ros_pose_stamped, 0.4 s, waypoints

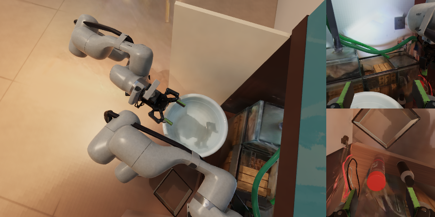R 322 -514 433, -5 -2 -100, 1 100 -2, 75. L 211 -132 631, 80 -61 -3, -61 -80 -2, 88. Camera 137 -314 1310, 1 30 -95, 100 -5 0
right_pose: {position: {x: 0.3215, y: -0.5140, z: 0.4331}, orientation: {x: -0.007, y: -1.000, z: 0.008, w: 0.025}}
right_gripper: {position: 0.0750}
left_pose: {position: {x: 0.2107, y: -0.1322, z: 0.6313}, orientation: {x: 0.677, y: -0.235, z: 0.663, w: 0.217}}
left_gripper: {position: 0.0876}

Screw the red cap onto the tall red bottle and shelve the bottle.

right_pose: {position: {x: 0.3263, y: -0.5154, z: 0.4333}, orientation: {x: -0.001, y: -1.000, z: 0.002, w: 0.021}}
right_gripper: {position: 0.0756}
left_gripper: {position: 0.0874}
